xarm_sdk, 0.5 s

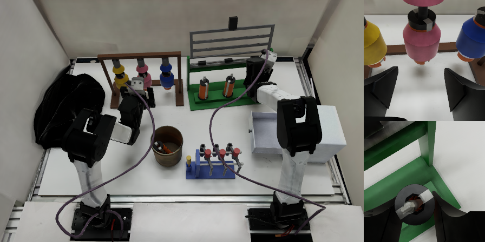R 554 -291 92, 79 -35 -49, -43 -90 -5, 38. L 487 193 105, 99 -7 -8, -7 -100 1, 73. Camera -178 14 954, 52 1 -85, 0 -100 -2
right.set_servo_cartesian([553.8, -291.2, 92.2, -174.5, -60.2, -30.2])
right.set_gripper_position(384)
left.set_servo_cartesian([487.2, 193.4, 105.4, 173.4, -85.2, 2.8])
left.set_gripper_position(741)

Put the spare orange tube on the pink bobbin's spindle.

right.set_servo_cartesian([550.2, -292.5, 88.2, -178.0, -59.8, -33.8])
right.set_gripper_position(343)
left.set_gripper_position(743)
